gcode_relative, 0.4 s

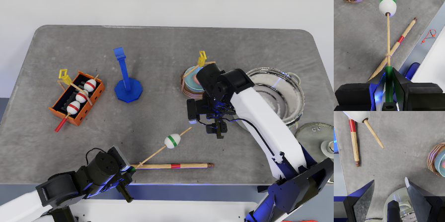R 309 -154 174, 8 -1 -100, 99 6 8, 57. L 151 96 132, 37 -49 -78, -80 -60 0, 13. Camera -6 -1 852, 45 -1 -89, 1 -100 2

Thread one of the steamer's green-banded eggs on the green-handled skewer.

T1 G91 G1 X18.5 Y-35.0 Z-2.2 A3.1 B1.1 C-8.4 S57.8
T2 G91 G1 X0.0 Y0.0 Z0.0 A0.0 B0.0 C0.0 S0.0
